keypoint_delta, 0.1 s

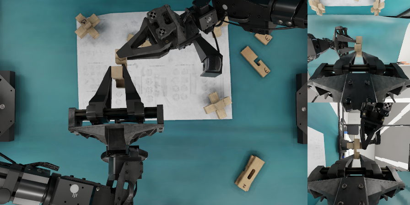R -53 466 99, -87 0 -50, -1 -100 1, 19. L -62 439 57, -3 27 96, -100 0 -4, 18. Camera 698, 0 100 2, 100 0 0

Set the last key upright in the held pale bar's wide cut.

R501500501499481500499518499 L503500496521498501485498499
